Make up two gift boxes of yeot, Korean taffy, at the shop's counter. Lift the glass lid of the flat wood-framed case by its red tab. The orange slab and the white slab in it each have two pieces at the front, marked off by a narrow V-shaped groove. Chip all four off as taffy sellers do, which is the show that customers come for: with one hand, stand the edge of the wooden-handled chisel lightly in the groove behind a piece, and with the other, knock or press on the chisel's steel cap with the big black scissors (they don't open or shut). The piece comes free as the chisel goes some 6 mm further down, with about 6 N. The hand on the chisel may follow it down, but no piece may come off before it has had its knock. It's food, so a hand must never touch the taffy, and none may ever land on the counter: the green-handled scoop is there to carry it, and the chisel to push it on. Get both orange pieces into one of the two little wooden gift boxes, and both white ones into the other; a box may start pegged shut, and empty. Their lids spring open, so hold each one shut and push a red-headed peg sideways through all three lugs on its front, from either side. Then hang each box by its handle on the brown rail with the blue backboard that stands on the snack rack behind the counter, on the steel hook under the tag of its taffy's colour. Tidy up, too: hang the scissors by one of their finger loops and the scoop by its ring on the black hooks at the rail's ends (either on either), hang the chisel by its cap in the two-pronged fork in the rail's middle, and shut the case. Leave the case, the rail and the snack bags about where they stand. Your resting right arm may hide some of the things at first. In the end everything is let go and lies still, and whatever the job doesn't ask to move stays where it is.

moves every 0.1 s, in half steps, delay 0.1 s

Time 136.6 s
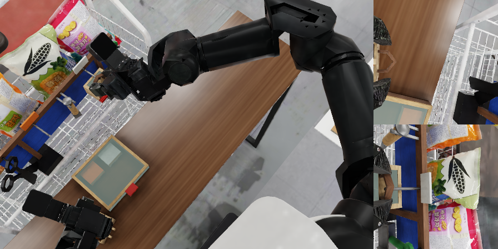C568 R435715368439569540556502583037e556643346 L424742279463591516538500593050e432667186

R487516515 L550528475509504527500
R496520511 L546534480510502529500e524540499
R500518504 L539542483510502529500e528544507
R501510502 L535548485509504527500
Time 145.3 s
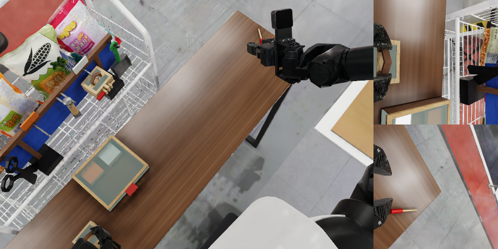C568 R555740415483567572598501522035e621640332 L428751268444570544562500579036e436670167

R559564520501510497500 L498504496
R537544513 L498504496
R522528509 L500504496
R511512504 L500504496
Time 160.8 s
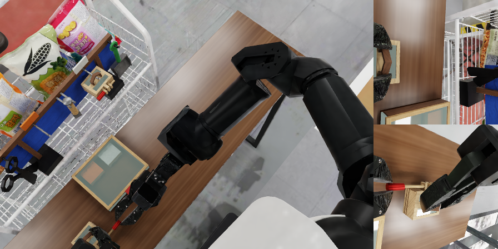C568 R450754276440563450424474559012e550661340 L427751268443570544561501579036e436669167

R509514514 L504504500
R509514514 L504504500
R507510510 L504502500
R505508511 L504502500
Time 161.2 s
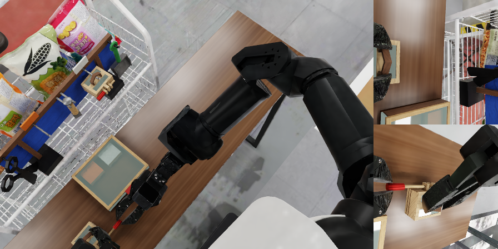C568 R451755277440563450424474559012e550660340 L427751268443570544561501579036e436669167

R505508511 L504504500
R507508510 L504504500
R507508510 L504504500
R506508508 L504504500
R504508509 L504502500
R504510509 L504504500
R504506507 L504504500
R504506505 L504504500
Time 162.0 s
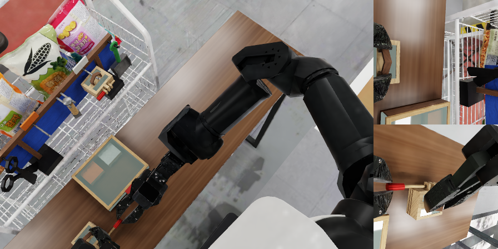C568 R451755278440563451424474559012e551660340 L427751268443570544561501579036e436669167

R504506505 L504502500
R504506505 L504502500
R504506505 L504504500
R504506505 L504504500
R504506505 L504504500
R503504505 L504502500
R502502504 L504502500
L504504500
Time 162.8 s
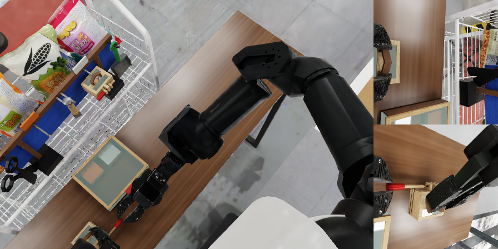C568 R451756278440564451424474559012e551660340 L427751268443570544561501579036e436669167

L504504500
R497502499 L504502500
R496502495 L504502500
R494500492 L504504500
R492500493 L504504500
R493500495 L504502500
R495498498 L504502500
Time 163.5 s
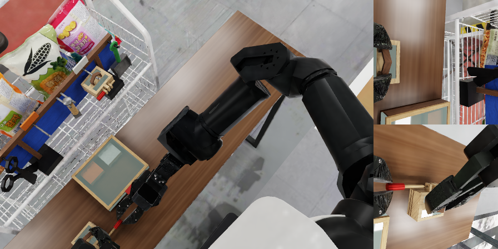C568 R451756277441564451423474559012e550661340 L427751268443570544561501579036e436669167

R497498499 L504504500
L504504500
R497498499 L504502500
R497498499 L504502500
L504504500
L504504500
L504502500
L504502500
L504504500
L504504500
L504502500
L504502500
L504504500
R497498499 L504504500
R496498497 L504502500
R495498494 L504502500
R494498492 L504504500
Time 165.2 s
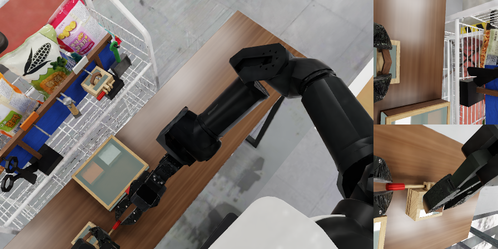C568 R450756277441564451424474559012e549661339 L427751268443570544561501579036e436669167

R494498492 L504504500
R495500494 L504502500
R496500495 L504502500
L504504500
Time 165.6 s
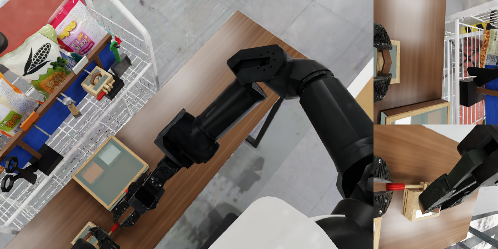C568 R449756275441564451424474559012e548661339 L427751268443570544561501579036e436669167

L504504500
L504502500
L504502500
L504504500
L504504500
L504502500
L504502500
L504504500
L504504500
L504502500
L504502500
R497500495 L504504500
R494500492 L504504500
R489500486 L504502500
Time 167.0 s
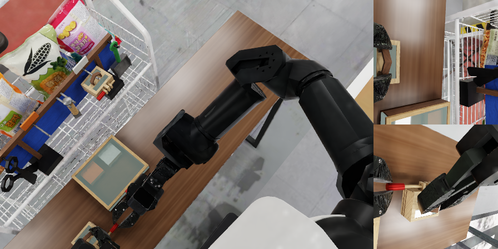C568 R448756274441564451424474559012e547661338 L427751268443570544561501579036e436669167

R488500484 L504502500
R487500482 L504504500
R489500486 L504504500
R489500487 L504502500
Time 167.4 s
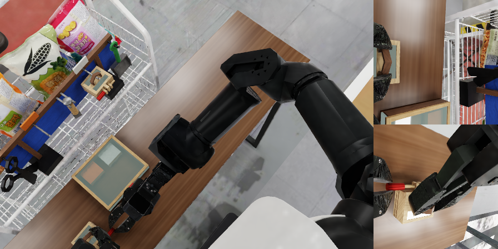C568 R446756271441564451424474559012e545662337 L427751268443570544561501579036e436669167

R493500490 L504502500
R493500490 L504504500
R493500490 L504504500
R493500490 L504502500
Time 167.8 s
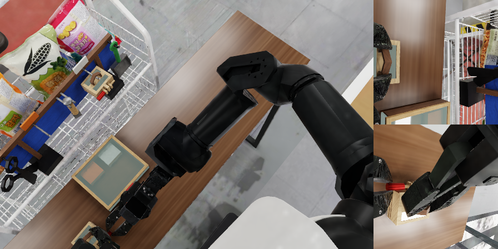C568 R444756269441564451424474559012e543662336 L427751268443570544561501579036e436669167

R496500495 L504502500
L504504500
L504504500
L504502500
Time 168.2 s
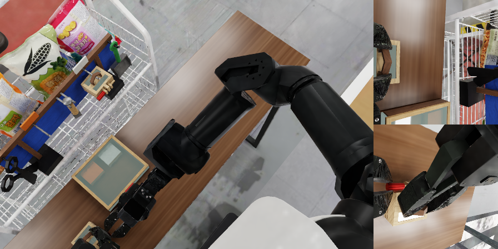C568 R443756268441564451424474559012e542663336 L427751268443570544561501579036e436669167

L504502500
L504504500
L504504500
L504502500
L504502500
L504504500
L504504500
L504502500
L504502500
L504504500
L504504500
R500500500500500500514 L504502500
R500500500500500500513 L504502500
R500500500500500500511 L504504500
R502500499499500498505 L504504500
L504502500
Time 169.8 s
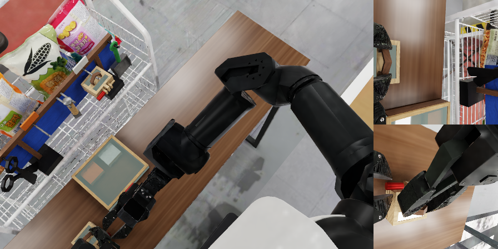C568 R443756268440564451424474559022e542663336 L427751268443570544561501579036e436669167

L504502500
L504504500
L504504500
R507496510 L504502500
R514492520 L504502500
R535478545500504500500 L504504500
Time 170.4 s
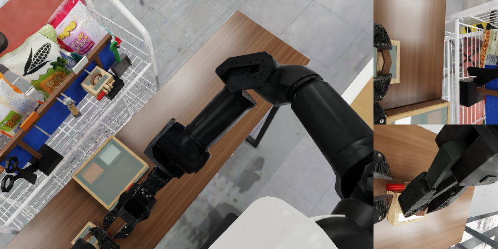C568 R444755269441564451424475560024e544662337 L427751268443570544561501579036e436669167

R553468559499508498500 L504504500
R569454573497518495500 L504490500
R579444575495526494500 L504478500
R586442576493532495500 L502446508
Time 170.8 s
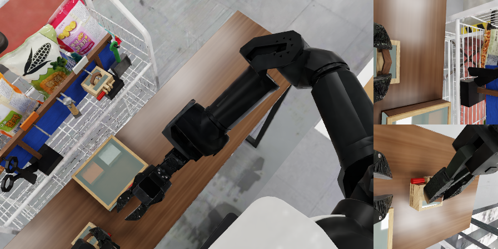C568 R455748283438565456429478567024e558655343 L428751267443571543561502579036e435669167

R591446576492534493500 L495416522
R593452577492536493536 L482402569507498501490
R590456580493538495536 L476412601507496501490
R593466581491538495529 L474414633511498504490
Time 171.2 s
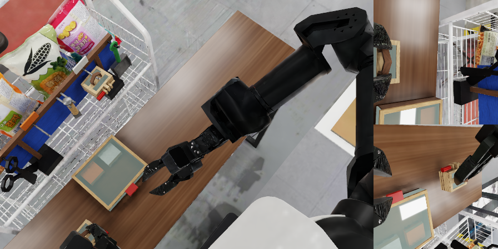C568 R473738300431566470448485584040e584646346 L427741271444573540560503580036e433665170

R594470583489538496512 L471418637509498505490e490508598
R596480587488540499500 L472420638508498503490e495504603
R596488587488540499500 L472420638509496500490
R591498582489538501500 L472424629508496503490
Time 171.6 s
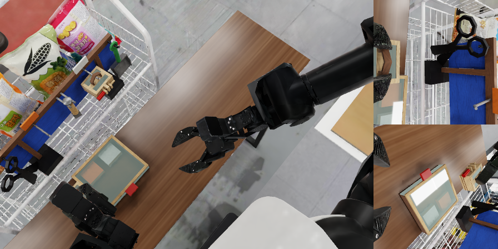C568 R489732316427566484470491595060e608642340 L423730291443572539559503581036e431666186

R585504579489536501500 L474424624508496503490
R573510562491530500500 L479436604505496502490
R559512553494524501500 L482442587505498502490
R538510533495514503500 L489460559505500502490
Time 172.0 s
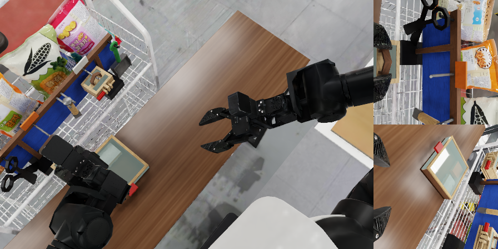C568 R506732332424565498495497600060e625639328 L418720313441571538556502583036e432663205

R529510524496510500500 L493468541507500501490
R513506509e512506488 L498478523
R506502504e509508491 L499482516
L499484512
